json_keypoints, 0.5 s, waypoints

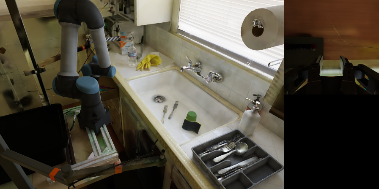R 269 251 95, -17 22 -96, 58 81 9, 36. Camera -634 -672 942, 72 38 -58, 46 -89 0
{"arm": {"points": [288.6, 223.9, 209.8, 252.3, 228.0, 92.1, 284.7, 273.8, 97.2]}}

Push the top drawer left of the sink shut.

{"arm": {"points": [312.2, 210.6, 214.9, 287.6, 204.5, 94.3, 319.9, 250.0, 98.4]}}
